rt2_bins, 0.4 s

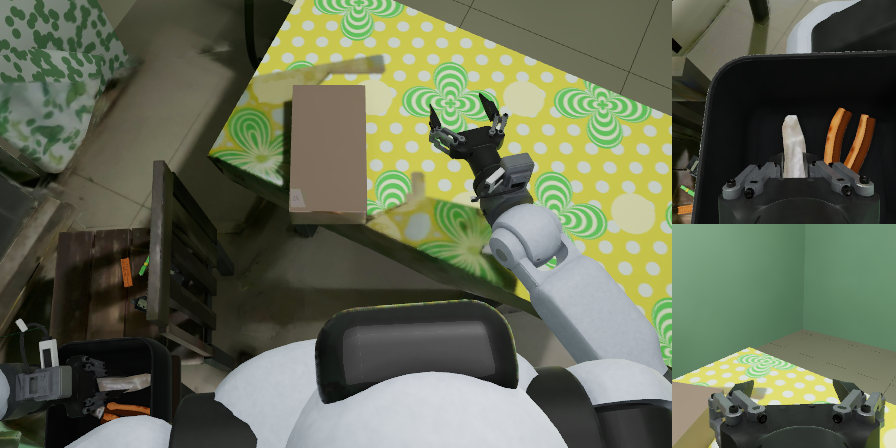R 544 -215 840, 96 15 -26, 15 -99 0, 89. L 129 395 694, 7 -36 -93, -100 -4 -6, 22. Camera 33 36 1736, 32 -3 -95, -8 -100 0

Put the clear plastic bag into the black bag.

0 128 128 128 128 128 128 0 128 129 126 128 127 127 145
